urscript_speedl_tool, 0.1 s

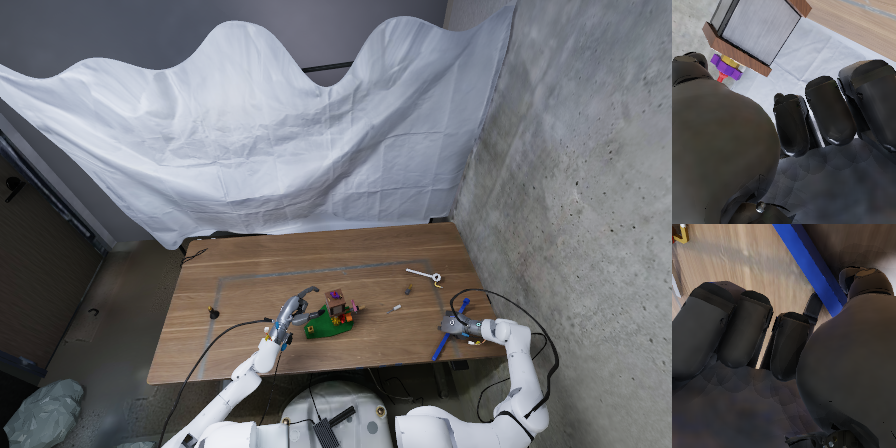R 443 1299 534, 31 88 36, 79 -2 -62, 21, tips -67 -150 218, -67 -180 219, -31 -144 124, -10 -148 121, 4 -149 111. L -99 1083 561, 92 27 27, -28 1 96, 76, tips -63 119 229, -62 209 230, -23 143 133, -4 147 129, 11 154 118. Camera 1311, -2 75 67, 100 3 0

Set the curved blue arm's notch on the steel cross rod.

speedl(in_tool([0.002, -0.004, 0.008, 0.00, 0.00, 0.00]), a=5) # right
rq_move(201) # right
set_thumb([0.000, 0.000, 0.000]) # right
set_index([0.000, 0.000, 0.000]) # right
set_middle([0.000, 0.000, 0.000]) # right
set_ring([0.000, 0.000, 0.000]) # right
set_little([0.000, 0.000, 0.000]) # right
speedl(in_tool([0.000, 0.000, 0.000, 0.00, 0.00, 0.00]), a=5) # left
rq_move(44) # left
set_thumb([0.000, 0.000, 0.000]) # left
set_index([0.000, 0.000, 0.000]) # left
set_middle([0.000, 0.000, 0.000]) # left
set_ring([0.000, 0.000, 0.000]) # left
set_little([0.000, 0.000, 0.000]) # left
